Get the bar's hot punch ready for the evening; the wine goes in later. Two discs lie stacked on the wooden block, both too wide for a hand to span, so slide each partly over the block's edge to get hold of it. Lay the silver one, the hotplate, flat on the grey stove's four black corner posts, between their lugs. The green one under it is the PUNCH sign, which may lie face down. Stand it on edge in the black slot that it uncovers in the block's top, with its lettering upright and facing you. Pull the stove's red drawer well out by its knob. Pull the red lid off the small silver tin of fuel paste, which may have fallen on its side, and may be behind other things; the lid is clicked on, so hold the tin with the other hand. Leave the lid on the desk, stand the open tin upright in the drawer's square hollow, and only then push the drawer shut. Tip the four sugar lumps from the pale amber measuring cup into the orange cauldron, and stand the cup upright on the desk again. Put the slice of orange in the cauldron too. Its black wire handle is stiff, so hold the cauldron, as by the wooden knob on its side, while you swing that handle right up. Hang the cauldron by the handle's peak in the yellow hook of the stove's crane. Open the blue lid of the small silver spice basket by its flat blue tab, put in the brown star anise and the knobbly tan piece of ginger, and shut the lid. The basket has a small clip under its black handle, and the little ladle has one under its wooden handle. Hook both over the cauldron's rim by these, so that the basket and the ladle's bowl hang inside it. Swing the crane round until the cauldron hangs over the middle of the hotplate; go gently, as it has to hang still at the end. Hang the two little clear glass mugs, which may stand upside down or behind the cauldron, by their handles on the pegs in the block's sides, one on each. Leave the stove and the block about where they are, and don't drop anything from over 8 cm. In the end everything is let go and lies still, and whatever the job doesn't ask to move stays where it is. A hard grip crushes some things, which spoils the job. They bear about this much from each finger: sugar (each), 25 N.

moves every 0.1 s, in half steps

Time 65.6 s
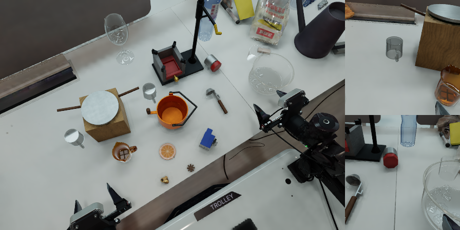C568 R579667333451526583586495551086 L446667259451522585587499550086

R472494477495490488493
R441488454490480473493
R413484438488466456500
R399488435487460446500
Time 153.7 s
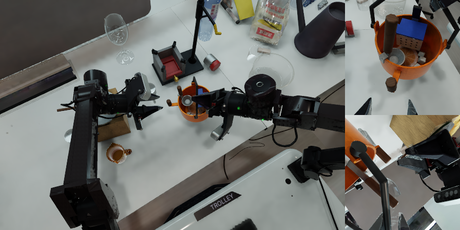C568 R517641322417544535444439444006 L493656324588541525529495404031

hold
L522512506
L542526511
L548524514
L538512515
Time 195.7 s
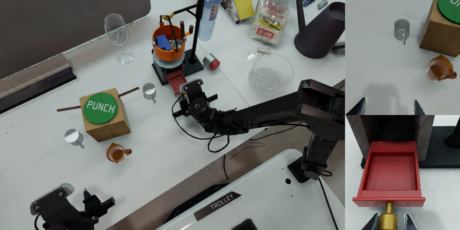C568 R513686346462549579590500543019 L444644256460564565585501552043

R503500495498502499514
R503502495497502498510
R506512497
R506510497
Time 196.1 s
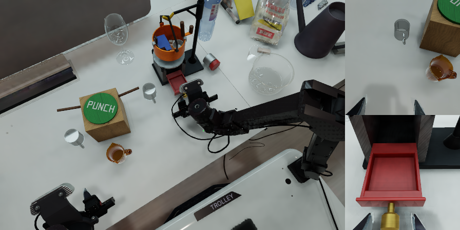C568 R513686346463549579590500543030 L444644256460564565585501552043

R503506499
R501504498
hold
hold
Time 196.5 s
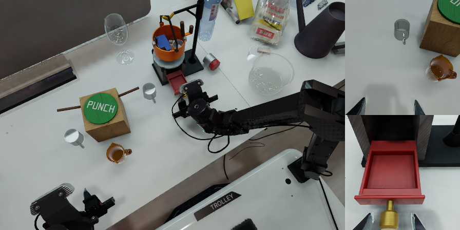C568 R514686346463550579591500542030 L444644256460564565585501552043

hold
hold
R515480481
R530458464498498499500
R552434509491494492538
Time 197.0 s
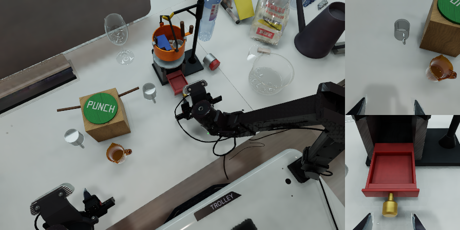C568 R516682342462550578590500543030 L444644256460564565585501552043

R572428563483492486538
R585450597475486479523
R582474598469478478505
R578506596462472482500
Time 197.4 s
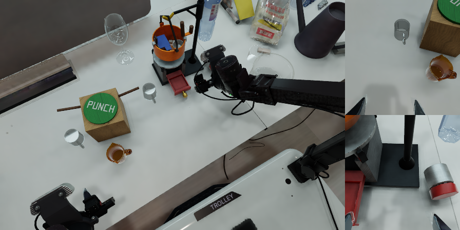C568 R534669363464565567588500547068 L444644256460564565585501552043

R576522597458470489500
R560546583459470499500
R548562569461470508500
R517562538470476513500
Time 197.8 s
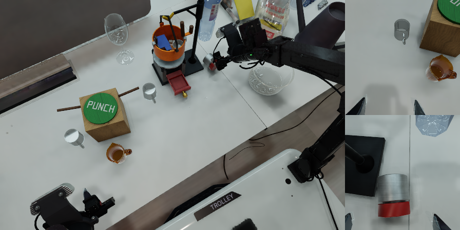C568 R547675380459578547583510555068 L444644256460564565585501552043

R496554514479480516500
R485530498489486512500
R488508497496492507500
R493494500500496504500
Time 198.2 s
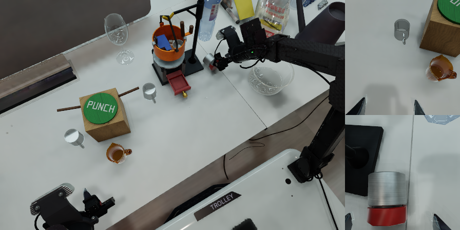C568 R547682382453580537579520558068 L444644256460564565585501552043

R494496499
R494498499
R493498496
R495500497
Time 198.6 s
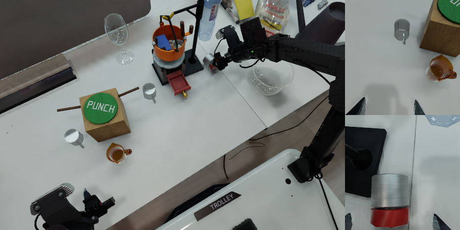C568 R546682382451579537578521559068 L444644256460564565585501552043

hold
hold
hold
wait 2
R485522514
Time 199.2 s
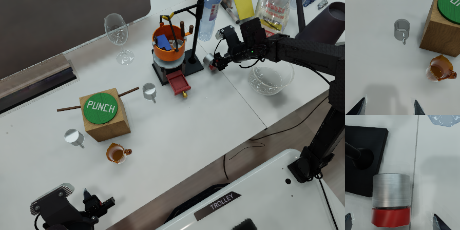C568 R546682382450579536577521560068 L444644256460564565585501552043

R469544526500498500500
R470548524
R475536520
R487514515
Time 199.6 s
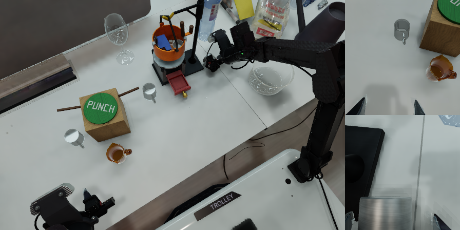C568 R541691386450579534576521561068 L444644256460564565585501552043

R495502509
R501496505503504499465
R501498505503504499465
R501500503501502498479
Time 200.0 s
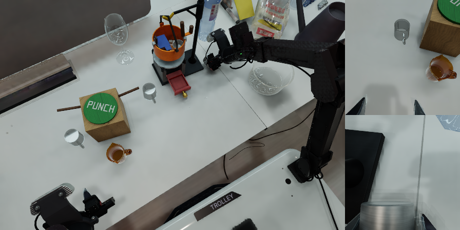C568 R540691387450579536576521561046 L444644256460564565585501552043

R502500501501502498488
R502500501501502498488
R502500501500502500488
hold
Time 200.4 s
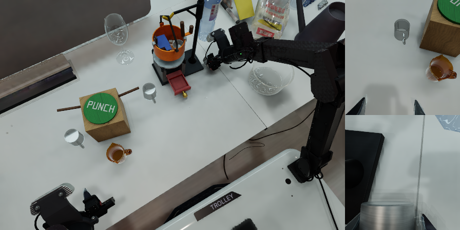C568 R540691387450579536577521561046 L444644256460564565585501552043

hold
hold
hold
R502468497 L518496529502516504521
R502436492 L534492557507534508521
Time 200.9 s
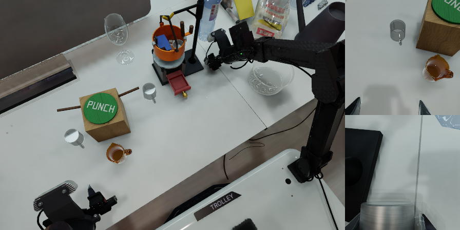C568 R541689386452580535577520560046 L446644260463563568589502546058

R495400460487504511490 L552484590512552516511
R486384432479510520490 L567478612513564521500
R466390402466512527490 L574474624518570524500
R454404392458514529490 L572472623522570526500
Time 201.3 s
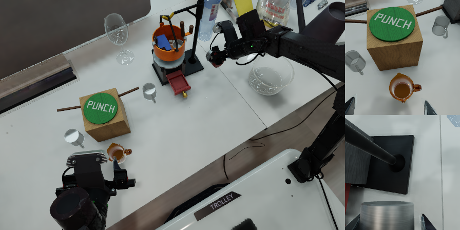C568 R538669373446579529579536550046 L458643280488556582599510508064

R441416390452516528490 L573466621526570527500
R435416393450518527490 L575464622528570528500
R425416394447520525490 L569462612529564526500
R420422394443520523490 L565464600530558524500
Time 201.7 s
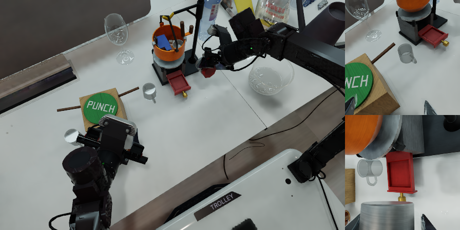C568 R525655354437577512577559526046 L471640302517545588592526469064

R415430395439520518490 L550470573525544517500
R411434398436520514490 L537474552520534514500
R405446401432520509490 L519478527514518508500
R399458403428520505490 L508484509509508505500
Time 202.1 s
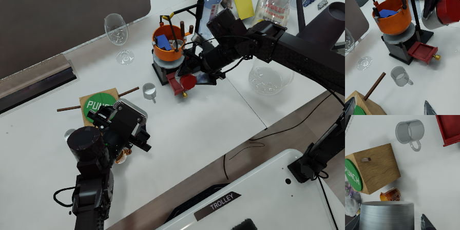C568 R507643335432573493573567491046 L477638311529538588583535457064

R393470408425520498490 L505488503505504503500
R388478414422520494490 L504492500
R394504439429518491490 L503492502
R404522458434516487490 L503490502
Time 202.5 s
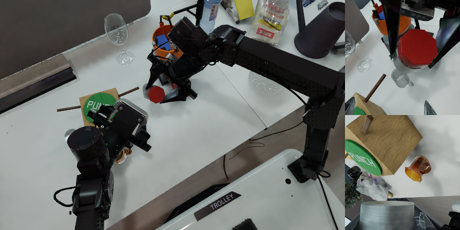C568 R485643322433568470572552454046 L477637311530537588582536456064

R433530484453510489490 L502492501
R458528497467506493490 L502496501
R481506496482500499490
R492492493491498504490
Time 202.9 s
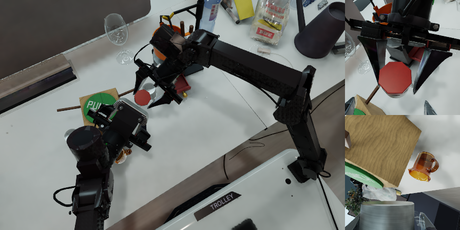C568 R478649323435567463572538442046 L477636311530537588582537456064

R498484492494496506490
R498484492496496507490
R497484494497496505490
R499484495497496505490
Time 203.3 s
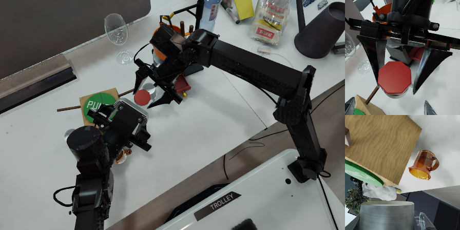C568 R478648322435565462572539443046 L477636311530537588582537456064

R499488495
R500496496
hold
hold
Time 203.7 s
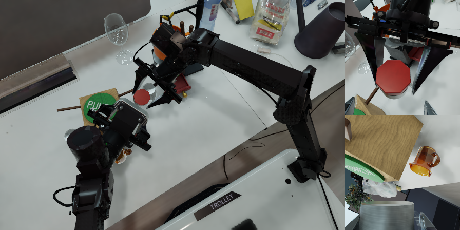C568 R477647322434564461572539443046 L477636311530537588582537456064

L510508522496504502500
L521516547493508505500
L520522546494506503500
L514524536
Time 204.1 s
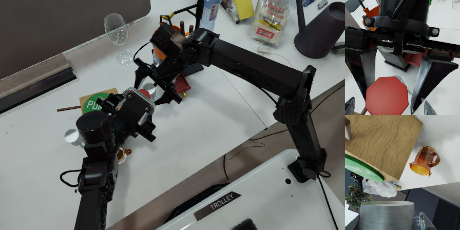C568 R477647322434564461572539443046 L481639319534540585579537451064

L504512521
L497500510
L496496502502498501469
L497498501499498502469
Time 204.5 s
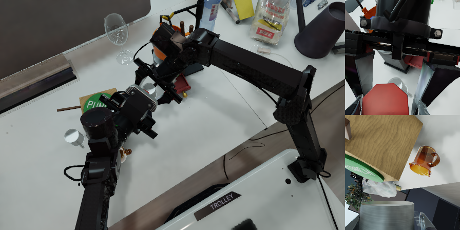C568 R478648322434564460572539443046 L482640321534540585579538451048

L496500500499498502482
L497504498498500499488
L498502499498500499488
L498502499498500499488
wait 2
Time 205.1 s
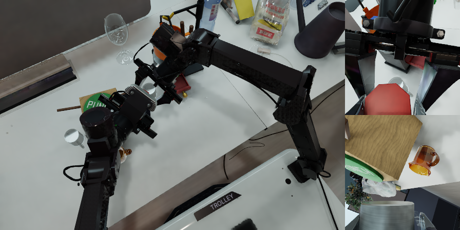C568 R478648321434564460572539443046 L482640321534540585579537451045

hold
hold
R498502503 L502496497
R500506504 L503490495
R499508506 L504482493
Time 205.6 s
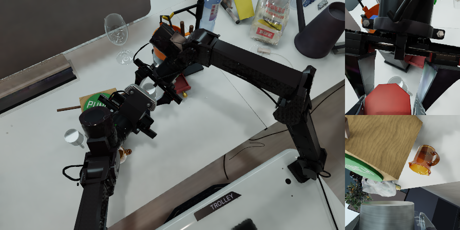C568 R477647321434564460572539443046 L481639320534541585579537451045

R498512508 L506476490
R497520512 L510464487
R496530519502504497490 L512456486
R500532521504506493490 L514460492507504500490
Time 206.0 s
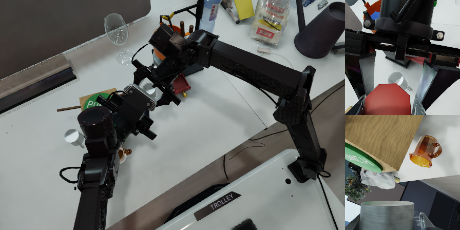C568 R476646319433559455573540445046 L481637318531544584580536452045

R501536526508508491490 L515466495509506501490
R503536527506510490490 L515470497510506499490
R502522513500504496490 L507486500
R499514502 L503490502
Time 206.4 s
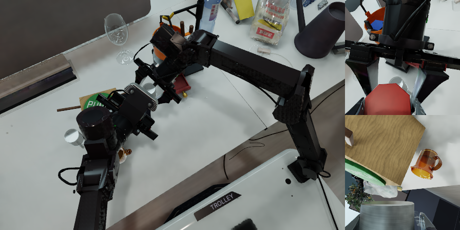C568 R477649323433563461572540443046 L482634318533541585579537451045

R498512499 L504492500
R498510499 L504494500
R499508502 L503496499
R501506503
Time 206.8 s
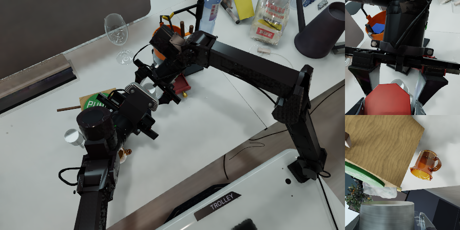C568 R477650323434564461572540443046 L483633318533540585579538451045

hold
hold
hold
L512520472490502494490
L523540444482502487490
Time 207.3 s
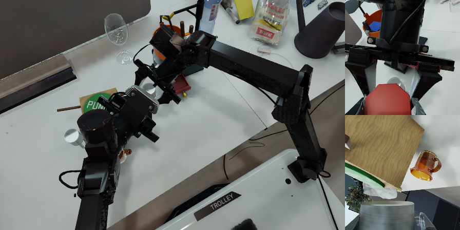C568 R477650323434564461572539443046 L484635315535541584579535450045

L533580422473502482490
L535610416472502481490
R519506499519490499490 L531626419471502483490
R538510499538482501490 L530622425477500484490
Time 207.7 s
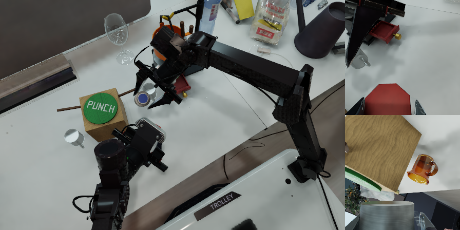C568 R479653323436567463574541447046 L491657298541552575581516444045

R555510504562468501490 L529622434478500485490
R555500509576454505490 L528624440480500486490
R554506515582446499490 L521614456487500490490
R552512518580442493490 L514602471491500492490
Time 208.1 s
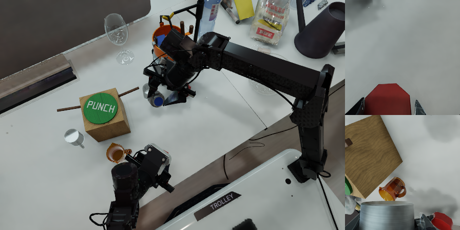C568 R490655325445581479583554492046 L495681286545559567582503443045

R548512521577438487490 L505572491
R544510523576436484490 L502548501
R541510526572432479490 L501522505
R540508527570432476490 L501506503
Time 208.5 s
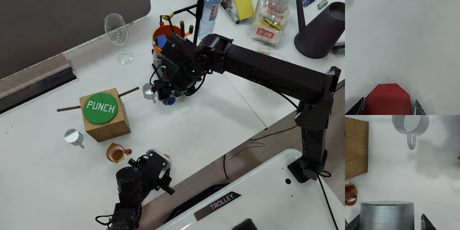C568 R498659329460592499580536547046 L496689286546558567582502443045

R538510531565430471490
R535508532561428466490 L501504498
R534508533557428461490 L501504498
R531514534556428456490 L501504498
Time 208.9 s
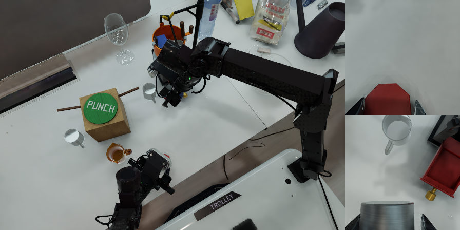C568 R504661335476595518553497585046 L496689286546558568582502443045

R530518536551426451490 L501504498
R527514537548428449490
R525512540545428445490
R524512539543428442490
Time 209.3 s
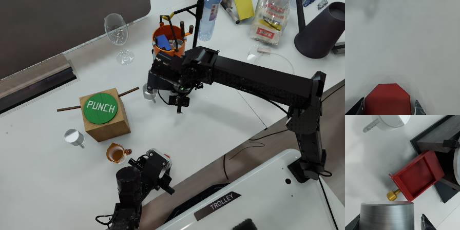C568 R508664341493592537503463593046 L496690286546558567582502443045

R523514541539430437490
R522514543538432434490
R518516545534434429490
R513514545533436427490
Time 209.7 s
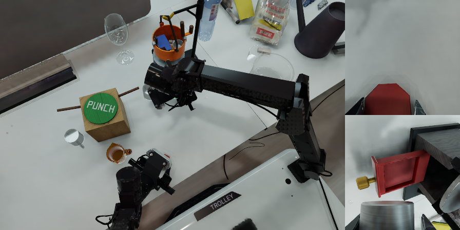C568 R511668348508583555449456574046 L496690286546558567582502443045

R508516546531438423490
R504514549527440421490
R500516548524448426490
R495514548522454430490
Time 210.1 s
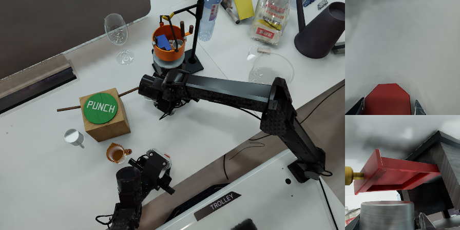C568 R510674356520569569412481544046 L496690286546558567582502443045

R490508541519466444490
R493502533516476456490
R500492521512488475490
R504486514510496487490
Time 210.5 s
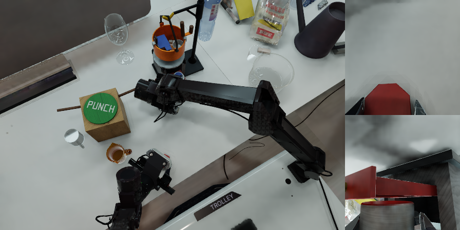C568 R508677360523562575405498530046 L496690286546558567582502443045

R506484510508500493490 L500500500500500500516
R507486508508500493490 L500500500500500500516
R508488507509500492490 L500500500500500500511
R508488507509500492490
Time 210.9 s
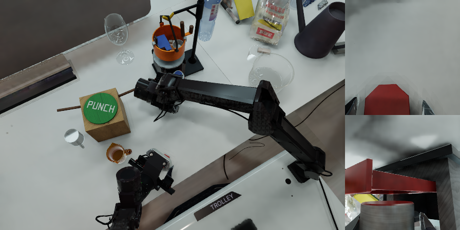C568 R508676361523560576405499530046 L496690286546558567582502443059

R507492504506500494490
R503494502
R502496501
hold
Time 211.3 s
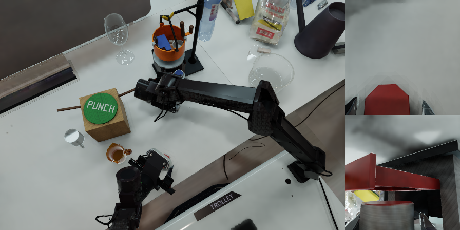C568 R509675361525559577405500530046 L496690286546558567582502443059

hold
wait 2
R500508500 L482484478500498500500
R500520500 L467466458500496500500
R498526499 L438442448495472501500
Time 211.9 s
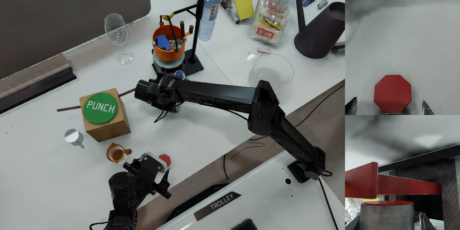C568 R509677361525558577405501530046 L491683281543557570584502446059

R497526501 L421430445489452503500
R497518501 L406424446485438503500
R500512500 L404422447482434499500
R500506500500500500515 L402422446485432498500
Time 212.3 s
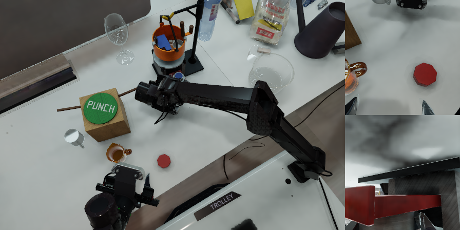C568 R509679361525558578405500530048 L475666273515560579598502481059

R500504500500500500515 L401422443487432499500
R500504500499500502511 L399424444489432498500
R498506499 L399424444491430499500
R493486480 L406438446494434499500
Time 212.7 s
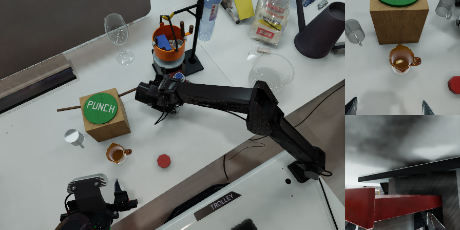C568 R509679361525557578405500530060 L458651264485563576598501519059

R488464461 L413452450496438500500
R485460450 L432476461496452500500
R490468453 L450490471497464501500
R501488475 L473498482497480501500
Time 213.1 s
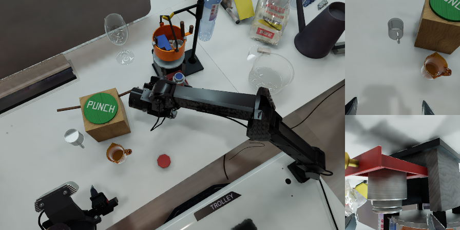C568 R506670353523558578404499529060 L446644257462564567587500549059

R505502491 L486498492499490502500
R504508500 L493498496
R502508501 L495498497
R500508500 L495498497
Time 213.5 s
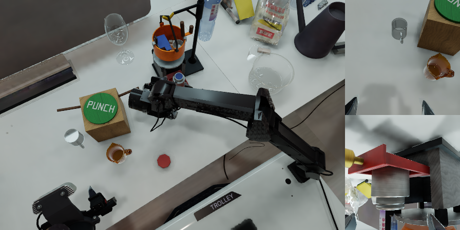C568 R506670353524558578404500529060 L445644257461564566586500551059

R501508498 L493498496
R501508498 L496498500
R501506498
R501504498
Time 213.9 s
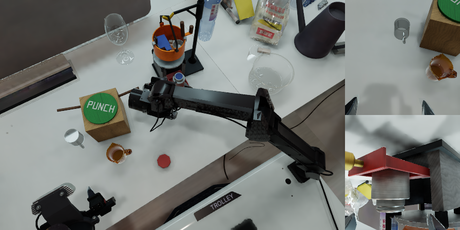C568 R506671353524558578405500530060 L444644256460564565585501552059

hold
hold
hold
R507492492501508519460
R512484484503516539460
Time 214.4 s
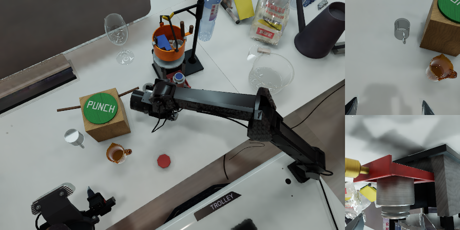C568 R508672352524560577406496533036 L444644256459564565585501552059

R515482474503528566460
R514490469505536584474
R512512463502542593490
R512526463499544594500
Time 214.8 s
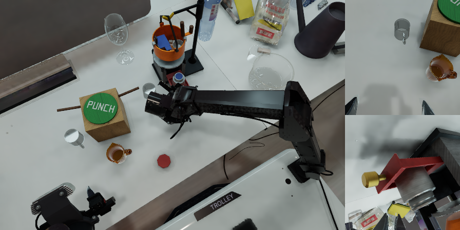C568 R513673346513566574423460549000 L444644256459564565585501552059

R509530464496544595500
R508530466493544595500
R502526473493538584500
R496522484493532572500
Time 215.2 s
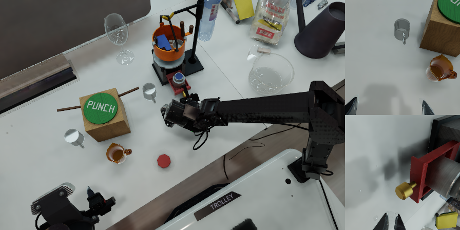C568 R519682339495571570472432567000 L444644257459564565585501552059

R487522506496518546500
R482522527498508524500
R484510523499504513500
R490502510500500507500
